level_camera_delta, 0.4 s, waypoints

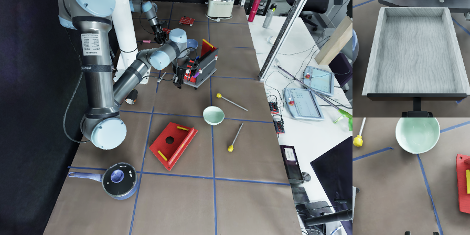R 33 773 764, 7 100 5, -37 7 -93, 32. L -87 941 1379, 40 86 -30, -61 1 -79, 27. Camera 1024, 1 82 57, 100 -1 0

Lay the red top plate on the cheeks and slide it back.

R503517441502489499499 L467544479499513501473
